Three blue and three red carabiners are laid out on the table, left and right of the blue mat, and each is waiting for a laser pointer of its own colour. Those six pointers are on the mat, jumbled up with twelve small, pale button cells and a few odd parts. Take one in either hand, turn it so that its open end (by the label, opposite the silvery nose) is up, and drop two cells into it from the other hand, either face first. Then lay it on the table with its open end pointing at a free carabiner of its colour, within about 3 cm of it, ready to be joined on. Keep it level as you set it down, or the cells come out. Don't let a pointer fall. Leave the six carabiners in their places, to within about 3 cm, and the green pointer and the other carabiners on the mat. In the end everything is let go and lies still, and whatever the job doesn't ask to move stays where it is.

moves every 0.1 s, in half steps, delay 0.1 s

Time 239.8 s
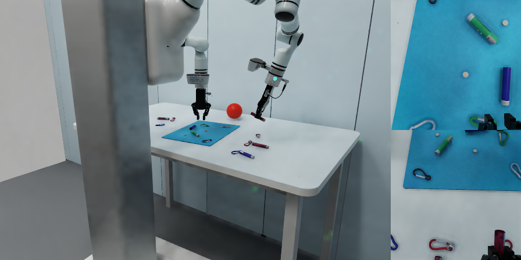C517 R561582546471594515547501588012e567480490 L504594591500600500404500529022e455492584

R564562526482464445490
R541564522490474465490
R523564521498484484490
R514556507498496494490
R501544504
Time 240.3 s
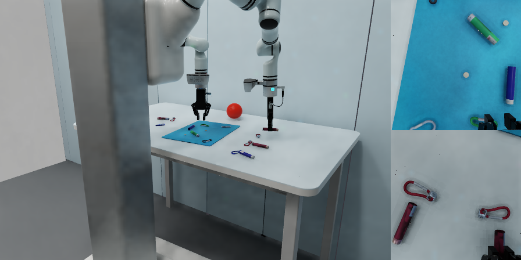C517 R577598550506600499524500597012e558485508 L505594591500600500404500529022e456492584

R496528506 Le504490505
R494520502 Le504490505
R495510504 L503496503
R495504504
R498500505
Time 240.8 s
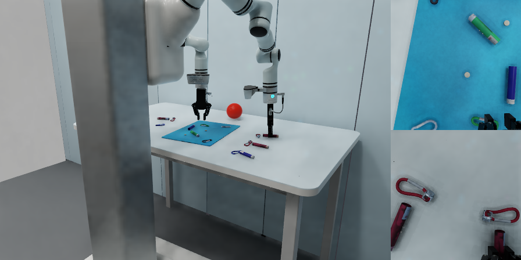C517 R577604550506600498524500597012e552490512 L505594591500600500404500529022e456491584

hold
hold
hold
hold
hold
